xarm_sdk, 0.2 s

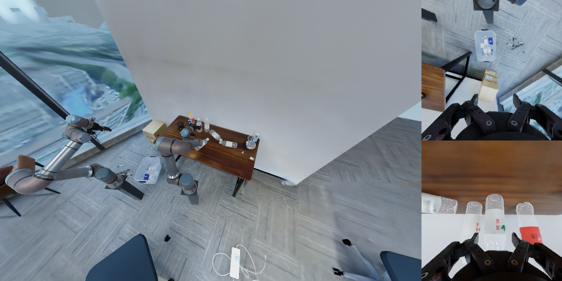R 660 -426 134, 87 -31 -39, 33 94 0, 83. L 370 469 261, 48 0 -88, -2 100 -1, 87. Camera -422 -669 1125, 65 5 -76, 7 -100 0
right.set_servo_cartesian([660.2, -426.5, 134.4, 179.5, 67.0, 160.1])
right.set_gripper_position(803)
left.set_servo_cartesian([370.1, 469.5, 261.5, -179.3, 28.8, -178.7])
left.set_gripper_position(846)

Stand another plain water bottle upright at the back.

right.set_servo_cartesian([621.8, -438.3, 186.3, 179.5, 66.9, 160.2])
right.set_gripper_position(846)
left.set_gripper_position(848)
